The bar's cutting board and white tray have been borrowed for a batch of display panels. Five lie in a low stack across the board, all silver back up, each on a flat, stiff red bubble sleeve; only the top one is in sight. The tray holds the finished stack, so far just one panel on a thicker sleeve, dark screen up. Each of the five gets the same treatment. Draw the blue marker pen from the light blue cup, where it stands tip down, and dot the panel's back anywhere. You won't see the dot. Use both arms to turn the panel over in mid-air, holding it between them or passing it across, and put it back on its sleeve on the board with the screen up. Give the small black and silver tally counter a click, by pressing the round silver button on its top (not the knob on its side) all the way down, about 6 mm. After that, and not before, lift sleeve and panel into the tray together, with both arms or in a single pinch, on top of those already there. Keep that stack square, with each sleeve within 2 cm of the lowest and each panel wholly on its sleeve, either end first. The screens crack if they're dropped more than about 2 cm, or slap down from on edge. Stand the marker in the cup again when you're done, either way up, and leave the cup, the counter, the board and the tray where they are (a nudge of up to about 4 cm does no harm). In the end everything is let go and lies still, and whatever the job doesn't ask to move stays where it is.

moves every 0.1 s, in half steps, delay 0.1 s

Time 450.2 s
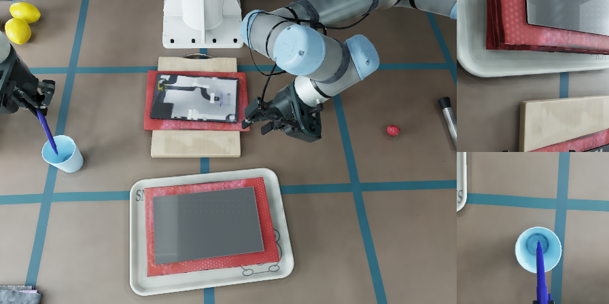C565 R408653346500600500400500493012 L526677351446584497416446497061

R500472498 L501504524
R500474498 L501504522
R500476498 L499504520500500498500
R500478498 L499504518
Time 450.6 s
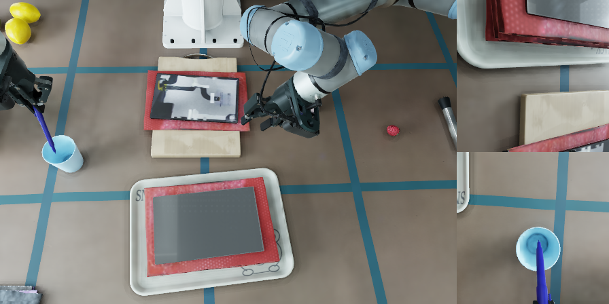C565 R408650346500600500400500493012 L526677354446584498416446498061

R500480498 L501504518500500498500
R500482498 L501504516
R500484498 L501504514
R500486500 L502502512502502498500
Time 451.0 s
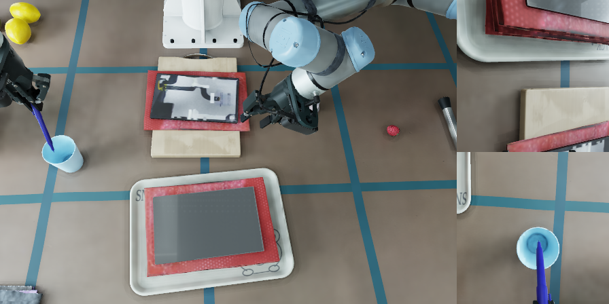C565 R408649346500600500400500493012 L526677356447585498415447498061

R500486500 L502502508
R500486500 L502502506
R500486498 L502502504
R500486498
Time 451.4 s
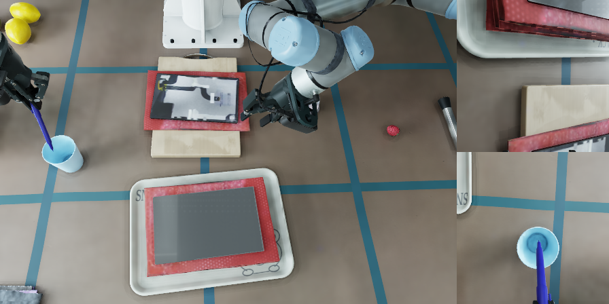C565 R408647346500600500400500493012 L526677357447585498415447498061

R500488498
R500488498
R500488498
R500488498
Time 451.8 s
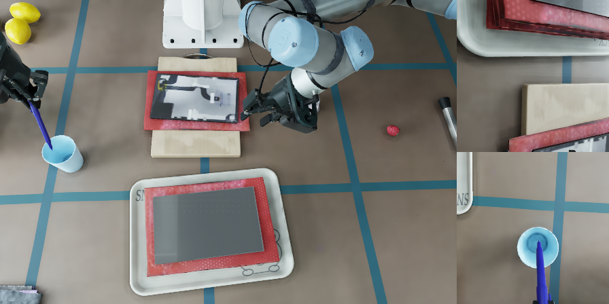C565 R408646346500600500400500493012 L526678357447585499415447498061

R500488498
R500488498
R500488498
R500490500
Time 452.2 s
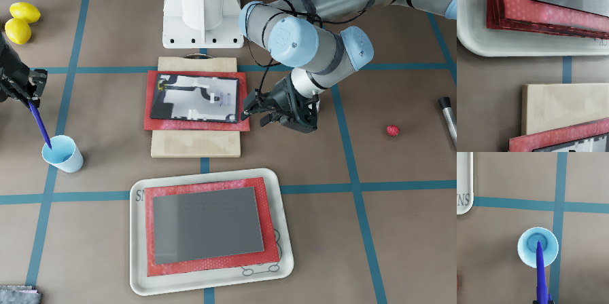C565 R408646346500600500400500493012 L526678357447585499415447498061

R500490500
R500492500
R500494498
R500496498
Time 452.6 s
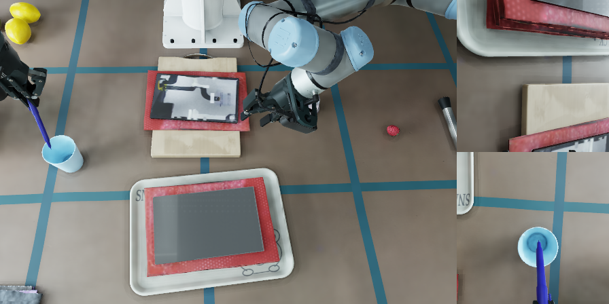C565 R408645346500600500400500493012 L526678357447585499415447498061

R500496498
R500496498
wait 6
R516508507
R561528526502500504490
R626556561
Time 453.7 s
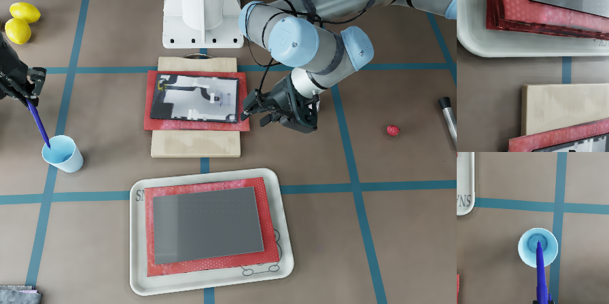C565 R409645346500600500400500493012 L526678357447585499415447498061

R696584603502502506490
R671574594
R711582632
R734582667500504502490
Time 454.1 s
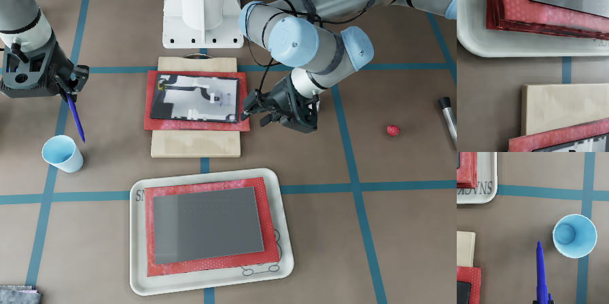C565 R429653357498600500400498493012 L526678357447585499415447498061

R691566641
R700560668500504498490
R684550669500504496490
R654538650500504494490
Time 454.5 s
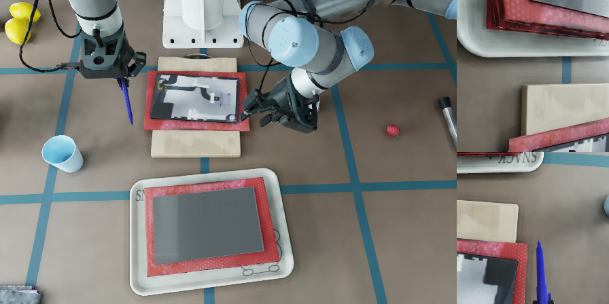C565 R454661375498600500400498495012 L526678357447585499415447498061

R612526612
R569516573
R537508539
R519506521
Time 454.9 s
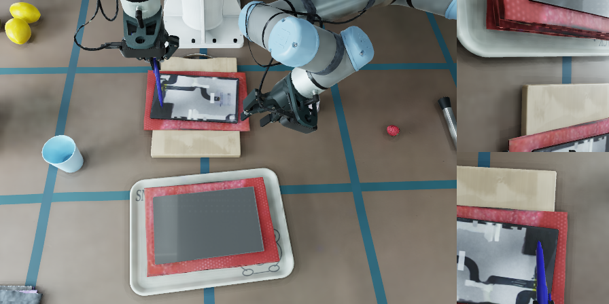C565 R467664388500600500400500496012 L526678357447585499415447498061

R510504510
R504502506
hold
hold
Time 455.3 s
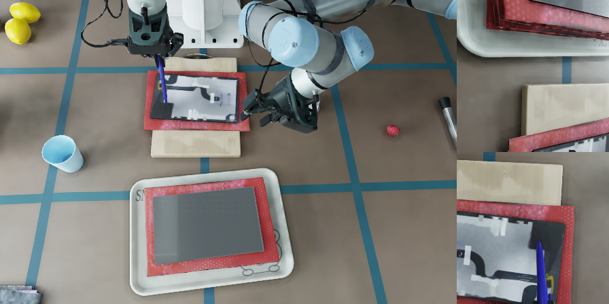C565 R468664389501600500400501496012 L526678357447585499415447498061

R496500496
R496500496
R496500496
R496500496
R496500496
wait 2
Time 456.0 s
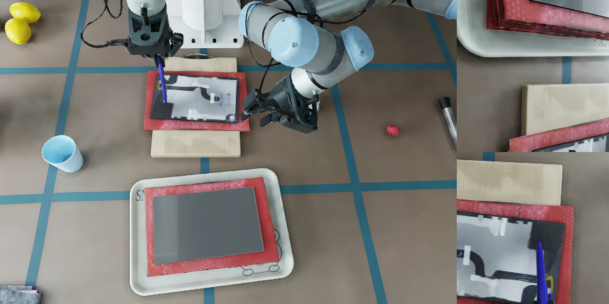C565 R468664389500600500400500496012 L526678357447585499415447498061

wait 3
R502506502
R502512502
R502520502
R502524502
R502526502
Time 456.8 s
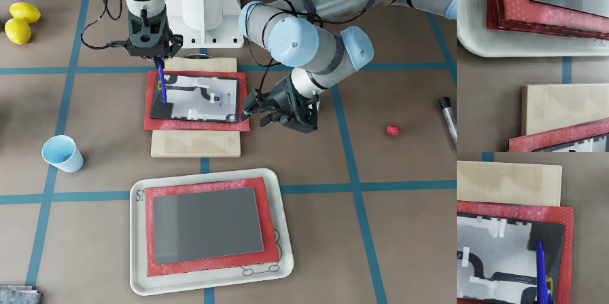C565 R468666389501600500400501496012 L526678357447585499415447498061

R500524502
R500522502
R500520504
R500514504
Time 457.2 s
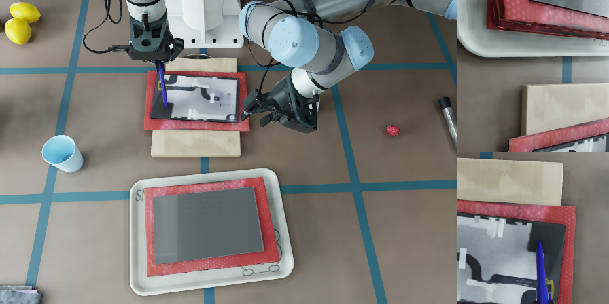C565 R468668389501600500400501496012 L526678357447585499415447498061

R502510504
R500508502
R498506502
R498494500
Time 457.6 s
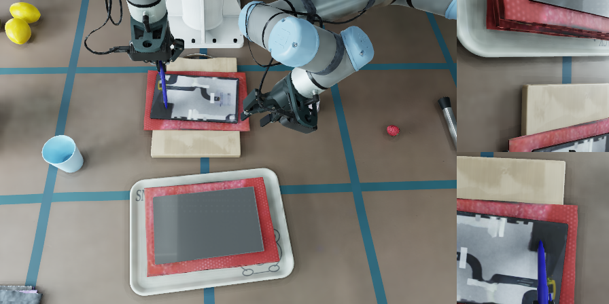C565 R468669389501600500400501496012 L526678357447585499415447498061

R496484500
R496472500
R498462500
R502454500
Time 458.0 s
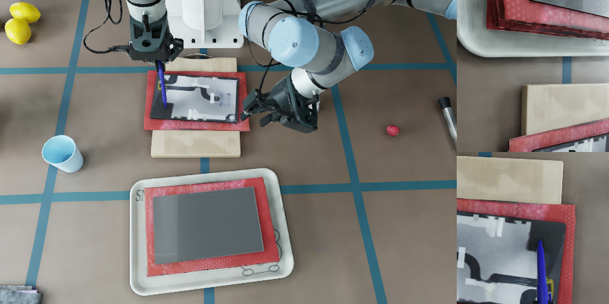C565 R468667389500600500400500496012 L526678357447585499415447498061

R502452500
R502452500
R502452500
R502462500
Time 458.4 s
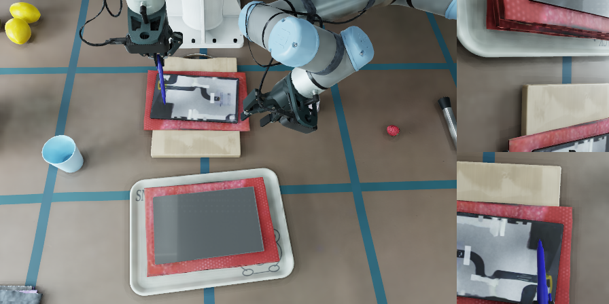C565 R468662389500600500400500496012 L526678357447585499415447498061

R502474500
R502484500
R500490500
R500494502
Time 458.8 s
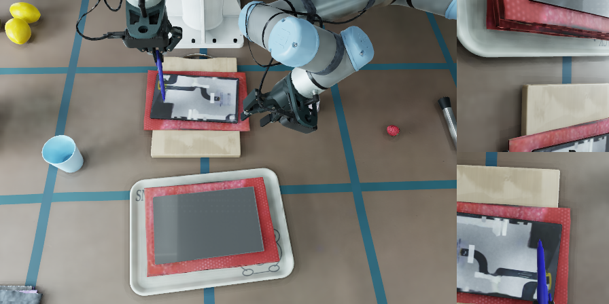C565 R468659389500600500400500496012 L526678357447585499415447498061

R500496502
hold
hold
hold
